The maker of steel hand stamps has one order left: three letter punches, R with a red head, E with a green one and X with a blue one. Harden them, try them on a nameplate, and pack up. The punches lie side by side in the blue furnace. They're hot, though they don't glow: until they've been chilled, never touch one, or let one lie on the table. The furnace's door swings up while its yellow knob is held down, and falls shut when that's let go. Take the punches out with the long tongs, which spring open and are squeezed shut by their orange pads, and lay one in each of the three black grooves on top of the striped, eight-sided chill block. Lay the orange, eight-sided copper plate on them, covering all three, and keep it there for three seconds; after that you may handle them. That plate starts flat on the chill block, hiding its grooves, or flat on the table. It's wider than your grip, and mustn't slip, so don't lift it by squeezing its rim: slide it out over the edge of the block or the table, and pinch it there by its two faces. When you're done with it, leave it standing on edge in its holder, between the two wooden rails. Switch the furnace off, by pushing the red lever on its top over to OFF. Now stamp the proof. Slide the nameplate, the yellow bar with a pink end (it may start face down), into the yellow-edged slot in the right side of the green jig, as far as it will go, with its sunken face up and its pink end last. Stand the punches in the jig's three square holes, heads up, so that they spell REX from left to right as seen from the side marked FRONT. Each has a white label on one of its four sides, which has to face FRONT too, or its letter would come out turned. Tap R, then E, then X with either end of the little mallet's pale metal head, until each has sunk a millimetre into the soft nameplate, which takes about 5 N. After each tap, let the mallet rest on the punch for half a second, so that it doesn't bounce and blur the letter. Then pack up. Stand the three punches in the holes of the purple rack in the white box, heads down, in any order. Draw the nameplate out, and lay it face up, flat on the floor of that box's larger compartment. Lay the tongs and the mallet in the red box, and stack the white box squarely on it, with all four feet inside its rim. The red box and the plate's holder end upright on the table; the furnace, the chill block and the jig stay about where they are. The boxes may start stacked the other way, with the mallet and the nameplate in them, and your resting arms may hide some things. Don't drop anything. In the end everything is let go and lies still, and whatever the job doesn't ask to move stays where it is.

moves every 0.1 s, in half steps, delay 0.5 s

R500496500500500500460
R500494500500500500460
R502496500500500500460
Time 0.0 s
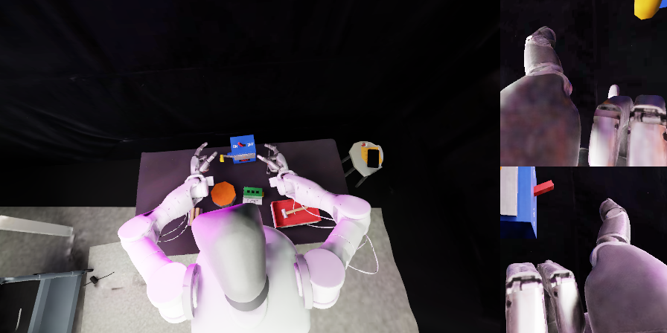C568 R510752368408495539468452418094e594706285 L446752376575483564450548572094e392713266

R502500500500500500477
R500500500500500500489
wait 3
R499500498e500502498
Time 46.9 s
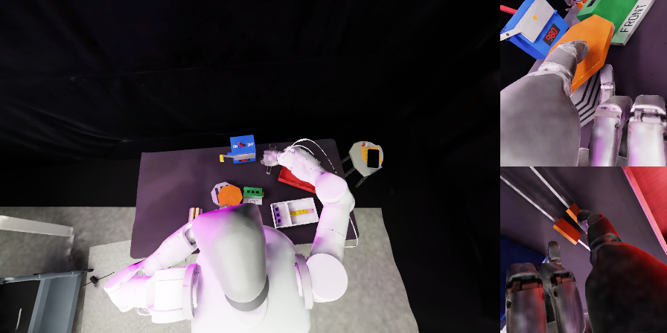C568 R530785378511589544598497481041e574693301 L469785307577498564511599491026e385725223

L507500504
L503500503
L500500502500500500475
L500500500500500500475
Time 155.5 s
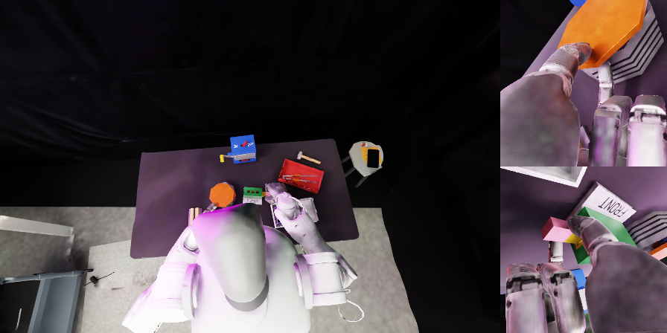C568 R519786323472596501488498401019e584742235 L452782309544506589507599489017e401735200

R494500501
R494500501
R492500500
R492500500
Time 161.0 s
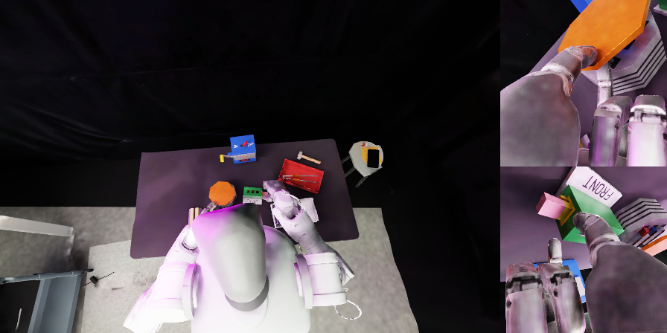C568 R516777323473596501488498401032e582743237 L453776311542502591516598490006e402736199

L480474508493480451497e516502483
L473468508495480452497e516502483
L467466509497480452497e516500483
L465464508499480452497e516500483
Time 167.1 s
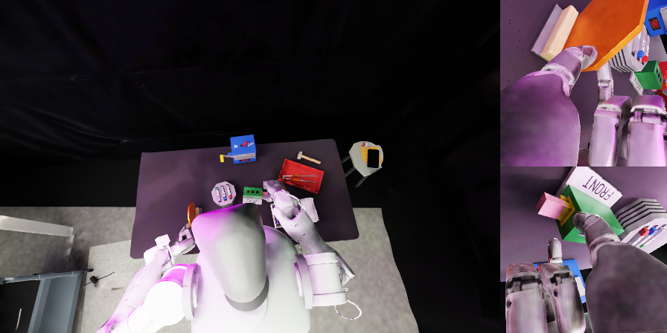C568 R516777323473596501488498401032e582743237 L426771285496541591599488510006e389702181

L500500500500500500514
hold
hold
hold
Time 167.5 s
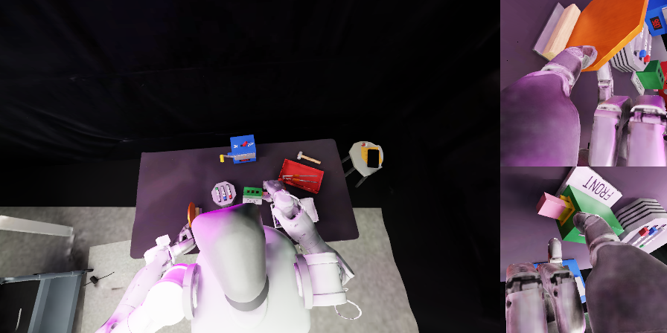C568 R516777323473596501488498401032e582743237 L427772285496541591599488510007e389702181

hold
hold
hold
hold
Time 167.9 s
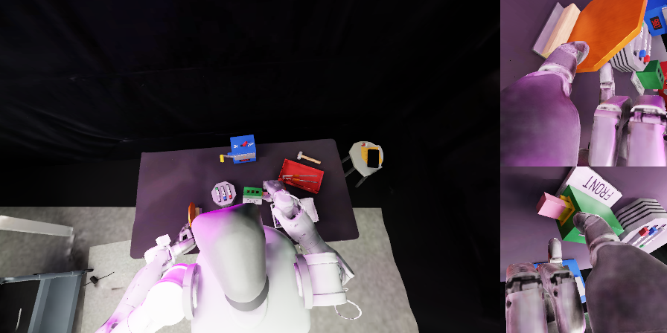C568 R516777323473596501488498401032e582743237 L427772285496541591599488510023e389702181

hold
L501470488500500500492
L501440478500500500492
L500462484
L499492494
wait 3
L502494484e509490488
L501482453e529464464
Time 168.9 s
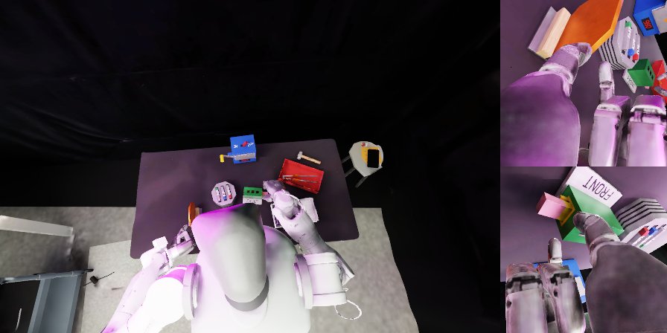C568 R516777323473596501488498401032e582743237 L427764282496540591599488510017e392697176

L501480445e532456460
L501490471e517476481
L499498494
hold
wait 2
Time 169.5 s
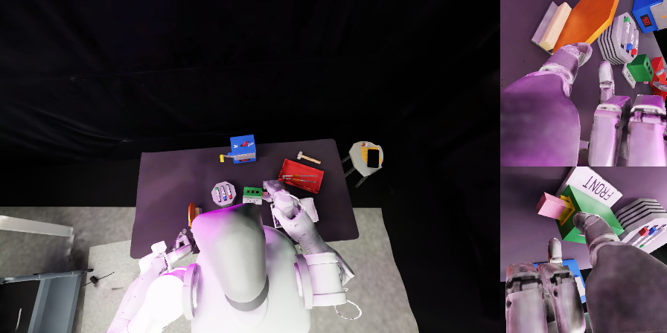C568 R516777323473596501488498401032e582743237 L427762276496540591599488510017e395694173

L501500502e500504500
L507502506504502501500e500510502
L516504512507506504500e499520504
L523504518509510506500e499530506
L529504523513512507500e500538510
L536504531516514510500e499546514
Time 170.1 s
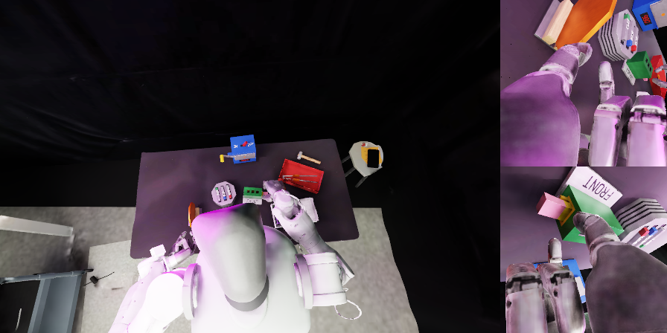C568 R516777323473596501488498401032e582743237 L427761274496541591599488510017e396691171

L543500537518516512500e498552518
L548500542521518515500e498556524
L555498546525522516500e497560532
L560494551528524519500e497564538
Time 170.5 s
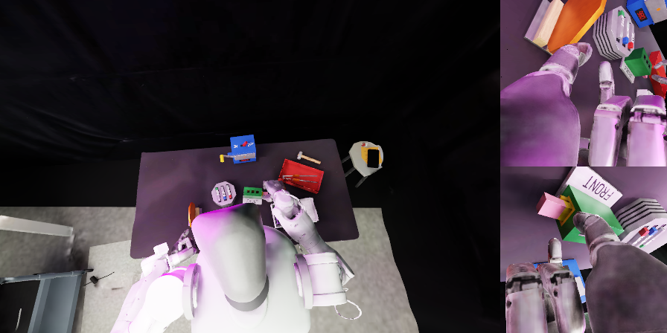C568 R516777323473596501488498401032e582743237 L431762276499535594600491504017e396696172

L563488554532524522500e498564545
L567484555533526524500e496562552
L569480557537526527500e493558562
L571476558540528530500e492554568
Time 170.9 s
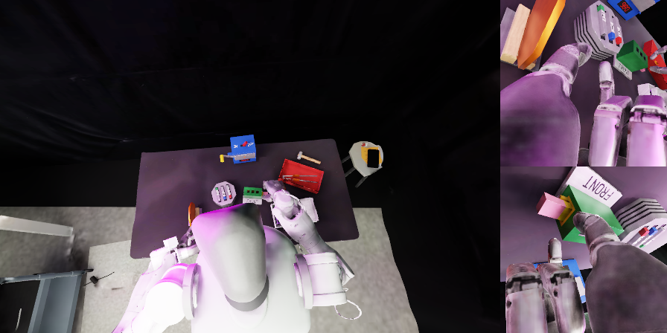C568 R516777323473596501488498401032e582743237 L440763284509522597600502490017e396707176

L571474558542528532500e493550574
L569470555544528533500e492542578
L566466553547526536500e491534582
L562464550548526538500e490526584
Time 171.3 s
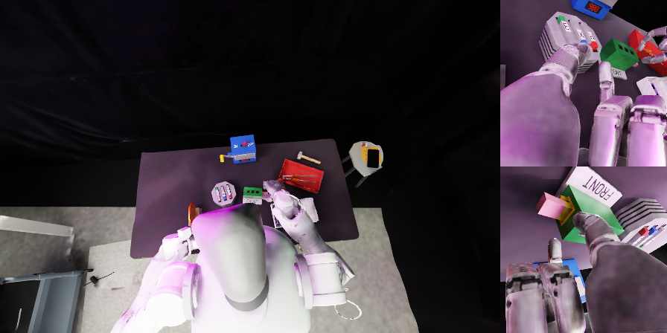C568 R516777323473596501488498401032e582743237 L454762294526502597594523475017e395720186

L558464549548526538500e492518586
L555462546550524539500e490510586
L550462541550522541500e490500584
L542464539550522541500e489494580
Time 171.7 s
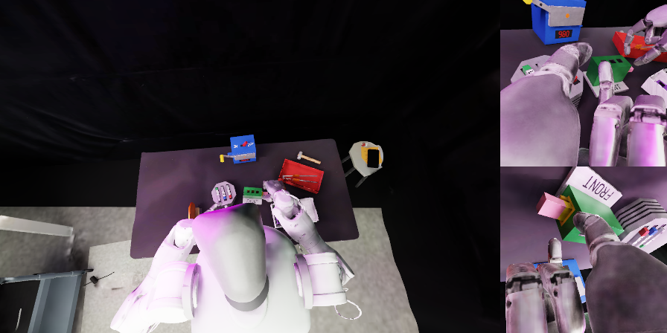C568 R516777323473596501488498401032e582743237 L468758305547482586578554469017e394730202

L534466537548520538500e490488576
L531468534547518538500e490482569
L526470531547516538500e491478564
L520472529543514535500e491474557
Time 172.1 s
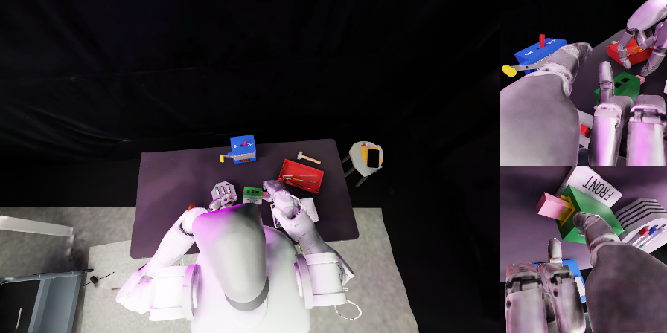C568 R516777323473596501488498401032e582743237 L480752315569471566553583482017e392733220

L514474526540512532500e492472552
L511476523536510529500e492474543
L508480520531510524500e494476535
L506484518526508521500e495478530
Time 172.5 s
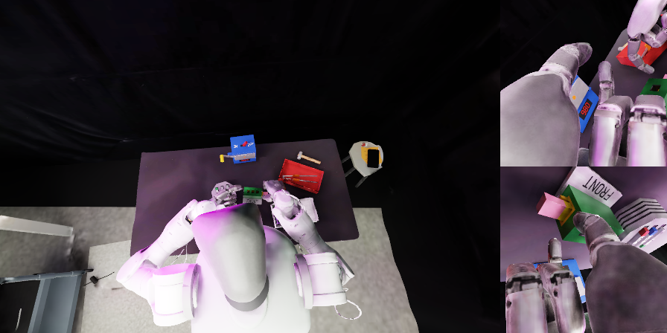C568 R516777323473596501488498401032e582743237 L486746323586474545525597509017e390730235

L503486515521506517500e496482524
L502490511516504512500e496486516
L501494506509502506500e498492510
L500496502e499496504
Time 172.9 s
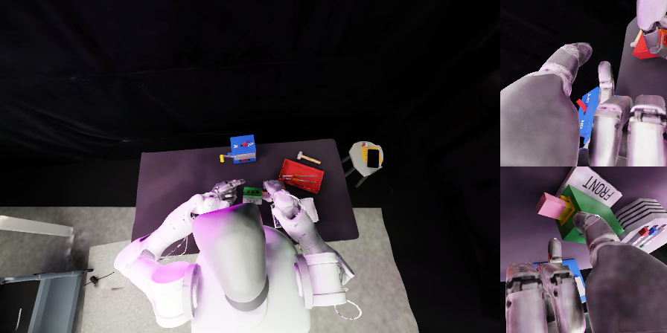C568 R516777323473596501488498401032e582743237 L488742330594484531504594534017e388725246

hold
hold
hold
hold
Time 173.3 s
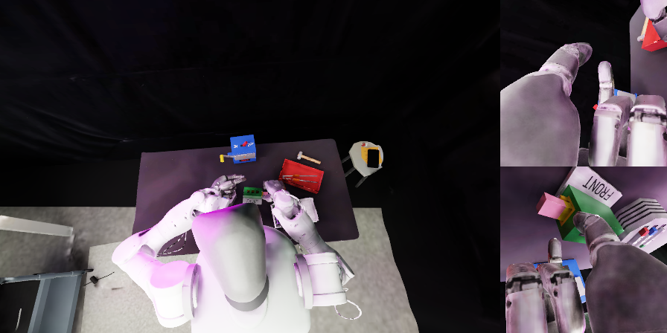C568 R516777323473596501488498401032e582743237 L488739333596491525496588547017e388722250

hold
L501500502503500503500e501500502
L502500509509500506500e503498507
L505500515519502509500e503496513
L507498522530504513500e506492520
L512496526537506519500e506490526
L517494525544510523500e509486531
L524494522551514527500e508484535
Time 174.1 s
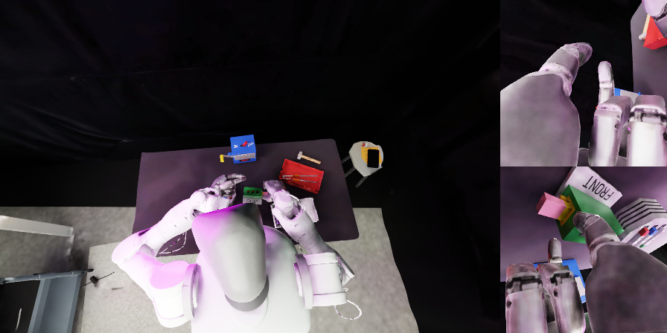C568 R516777323473596501488498401032e582743237 L488739333597492525494587549017e388721251

L528496519557518530500e512480538
L533500510562524533500e511476540
L534506502563530536500e511470542
L535514492565536540500e513466542
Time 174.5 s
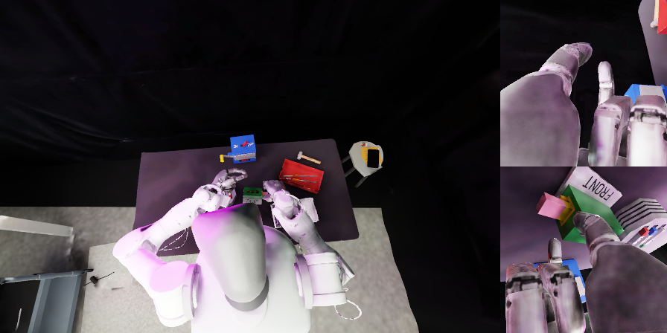C568 R516777323473596501488498401032e582743237 L490738339598498520487572568017e389719255

L531524483566542544500e513462542
L524540477563546546500e513458540
L510554474558550549500e514456538
L494566472555552552500e513452534
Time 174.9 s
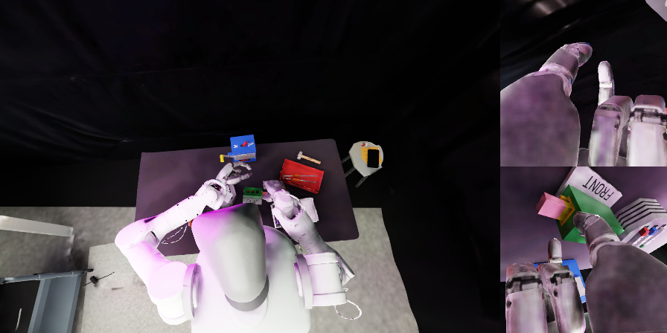C568 R516777323473596501488498401032e582743237 L495737343599515508488533594017e391715263

L475576476551552555500e513450532
L455582481544552558500e514450528
L435582489538550558500e513452524
L418574497532546557500e512454519
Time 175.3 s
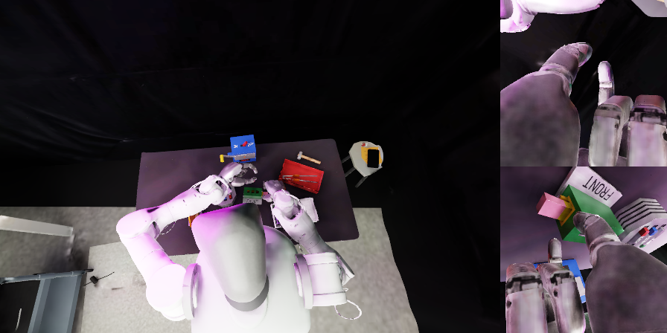C568 R516777323473596501488498401032e582743237 L502741340588547491517486598017e393706272

L408564505526540555500e510456517
L405554510521534552500e509460513
L410540514516528545500e508466510
L421528514512522536500e506472508
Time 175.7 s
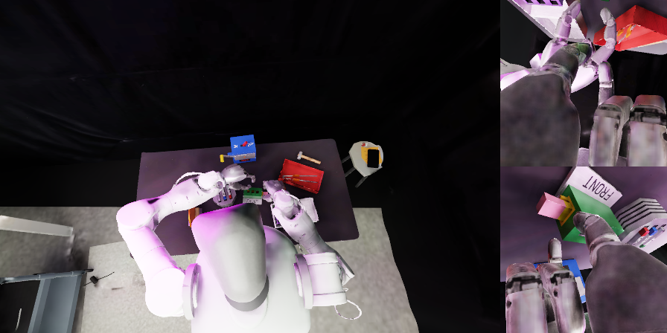C568 R516777323473596501488498401032e582743237 L496757335556582485561471574017e396696278

L440518512508516527500e505480505
L463508508504510517500e503488503
L486502505501504506500e501496502
L498500501
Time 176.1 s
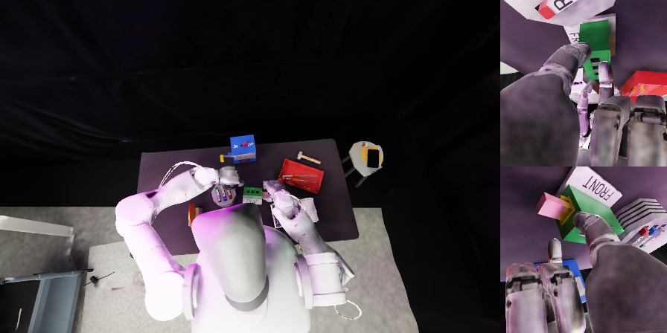C568 R516777323473596501488498401032e582743237 L479770335516598491587490548017e398688281

hold
hold
hold
hold
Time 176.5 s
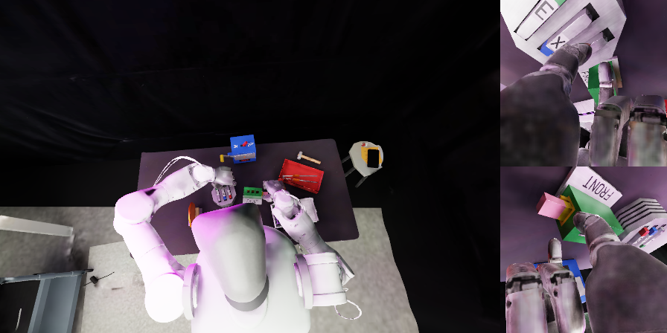C568 R516777323473596501488498401032e582743237 L468773337499600495592503539017e399684282

L500504502
L499506504
L501508502
L501508502
L501508502e514488510
L502506500502502500500e516484512
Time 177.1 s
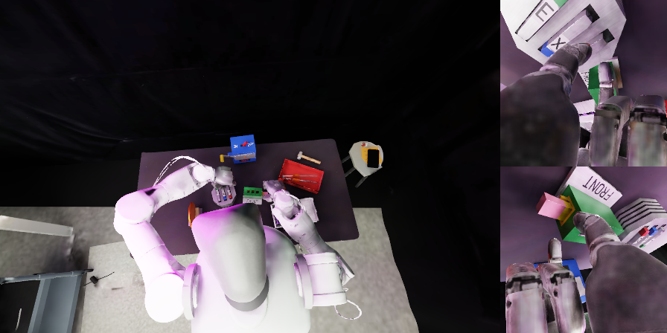C568 R516777323473596501488498401032e582743237 L468773337499600495592503539017e399684282

L501504502
L500506500
L500508500
L500508500
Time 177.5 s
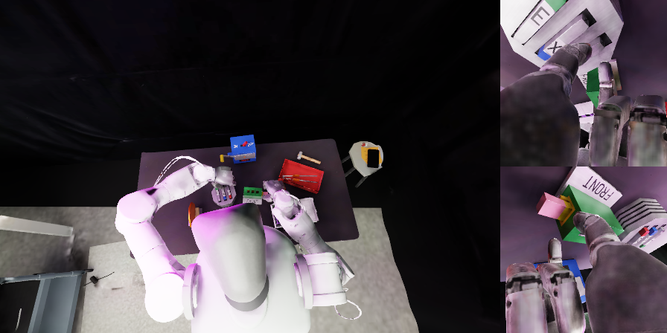C568 R516777323473596501488498401032e582743237 L468775338499600495592503539017e400685283

L500506500e512490509
L500506500e514488510
L502506500
L500508500
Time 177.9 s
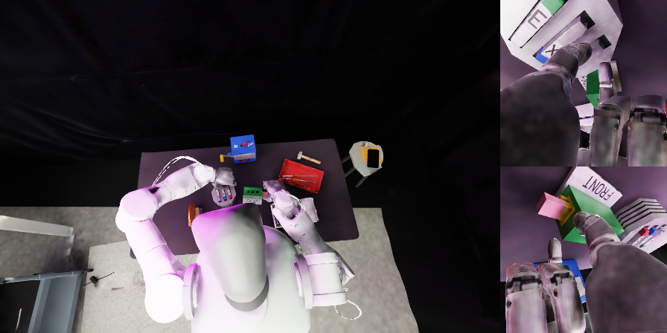C568 R516777323473596501488498401032e582743237 L469776338499600496592503538017e402683284

L500508500
L500506500
hold
Le509492504
